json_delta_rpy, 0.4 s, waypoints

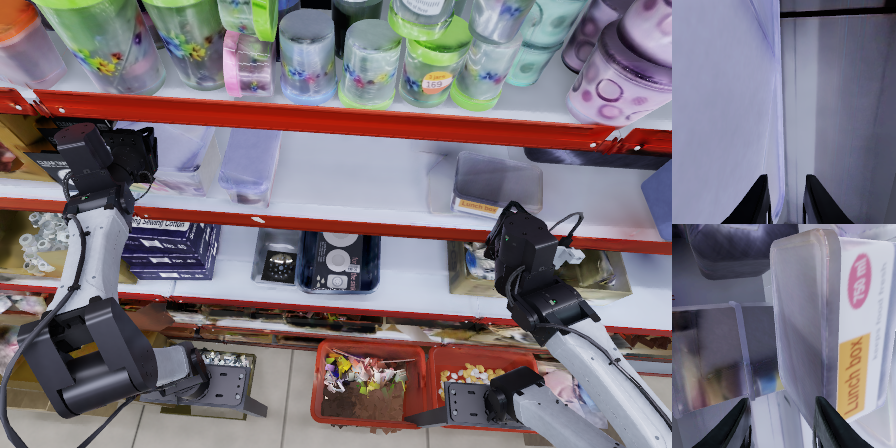R 311 -284 136, 90 -26 -34, -32 10 -94, 32. L 418 428 160, 94 1 -33, 33 -2 94, 19. Camera -81 37 743, 49 1 -87, 6 -100 3

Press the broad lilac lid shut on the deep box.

{"right": {"position": {"x": 0.1, "y": 0.2, "z": 0.1}, "grip": 0.33}, "left": {"position": {"x": 2.7, "y": 2.5, "z": -58.1}, "rotation": {"roll": -3.2, "pitch": 6.2, "yaw": 2.9}, "grip": 0.18}}
